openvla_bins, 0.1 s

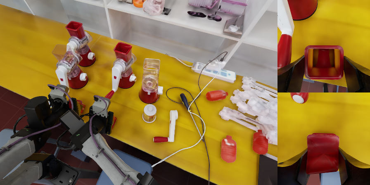R -148 128 685, 26 -32 91, 95 26 -18, 51. L -313 59 709, 20 -49 85, 97 19 -12, 71. Camera 701, 0 -51 -86

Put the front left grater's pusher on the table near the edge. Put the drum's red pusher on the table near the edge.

128 128 128 128 128 128 212 128 128 128 128 128 128 238
